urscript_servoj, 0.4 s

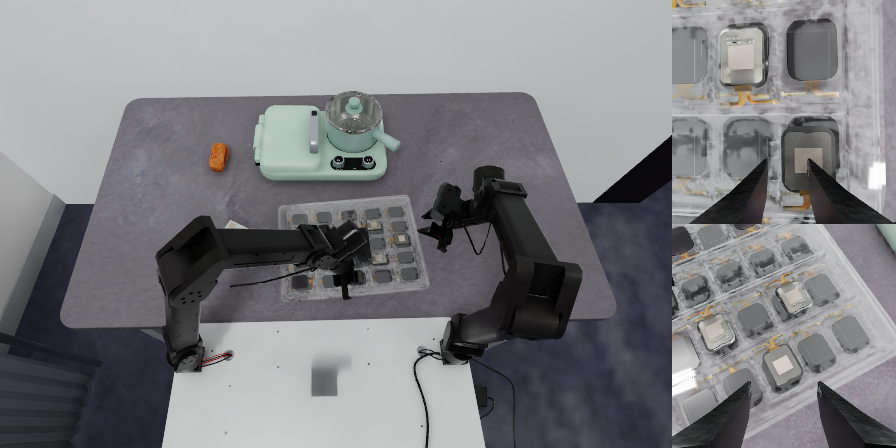R joints -10 81 56 -54 -37 -74, 281 -252 125, 24 56 -79, 92 -39 0, 41. L joints -60 109 67 -23 2 25, 201 -74 34, 14 -39 -91, -99 -8 -11, 24. Camera -145 -11 916, 48 -3 -88, -3 -100 2
servoj([-0.1701, 1.4197, 0.9801, -0.9413, -0.6407, -1.2926]) # right
rq_move(137) # right
servoj([-1.0514, 1.9057, 1.1774, -0.4052, 0.0343, 0.4430]) # left
rq_move(184) # left

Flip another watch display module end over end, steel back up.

rq_move(138) # right
servoj([-1.0071, 1.8178, 1.1678, -0.4781, 0.0690, 0.4742]) # left
rq_move(185) # left
